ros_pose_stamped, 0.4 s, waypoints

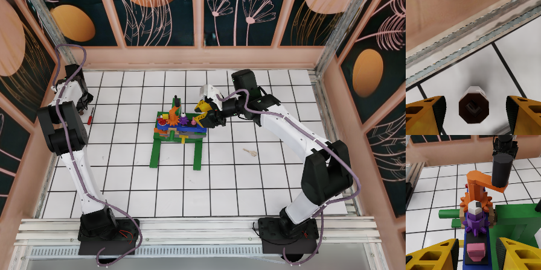R 314 2 254, 4 91 -40, 100 -7 -4, 33. L 493 510 45, 23 43 -87, 88 -48 0, 51. Camera -167 -5 967, 49 -1 -87, -1 -100 1
right_pose: {position: {x: 0.3135, y: 0.0020, z: 0.2538}, orientation: {x: -0.619, y: -0.564, z: -0.387, w: 0.386}}
right_gripper: {position: 0.0331}
left_pose: {position: {x: 0.4926, y: 0.5100, z: 0.0454}, orientation: {x: -0.832, y: -0.495, z: -0.216, w: 0.129}}
left_gripper: {position: 0.0512}

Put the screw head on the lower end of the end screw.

right_pose: {position: {x: 0.3136, y: 0.0020, z: 0.2542}, orientation: {x: -0.619, y: -0.565, z: -0.386, w: 0.386}}
right_gripper: {position: 0.0343}
left_pose: {position: {x: 0.4917, y: 0.5096, z: 0.0430}, orientation: {x: -0.831, y: -0.495, z: -0.215, w: 0.132}}
left_gripper: {position: 0.0519}
